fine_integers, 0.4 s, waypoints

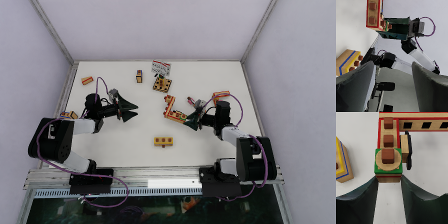R 255 -153 97, 34 91 -25, 93 -37 -9, 31. L 281 99 162, 35 -93 -14, 12 -10 99, 54. Camera -154 -36 928, 48 -3 -88, -2 -100 2
25547,-15306,9675,-17137,-10826,-12474,3112,28140,9922,16175,16738,3680,2085,5398

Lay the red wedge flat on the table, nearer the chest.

23922,-19178,5716,-18248,-10556,-13806,0,30859,12446,16088,17345,4259,4503,5364
